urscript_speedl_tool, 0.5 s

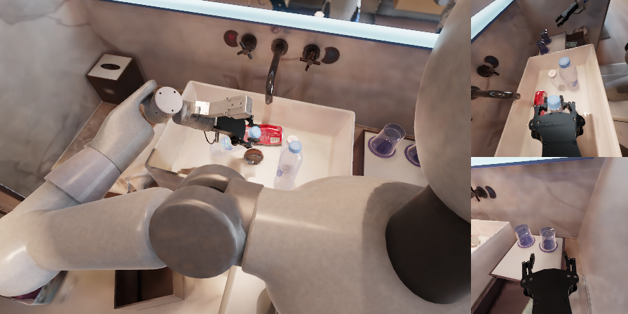R 591 609 317, 2 29 96, 100 0 -2, 71. L 47 554 424, 82 56 15, -6 33 -94, 32. Camera 804, -1 85 53, 100 1 0

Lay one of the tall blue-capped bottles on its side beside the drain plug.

speedl(in_tool([0.000, 0.000, 0.000, 0.00, 0.00, 0.00]), a=5) # right
rq_move(0) # right
speedl(in_tool([-0.054, 0.000, 0.020, -0.11, -0.28, 0.23]), a=5) # left
rq_move(255) # left
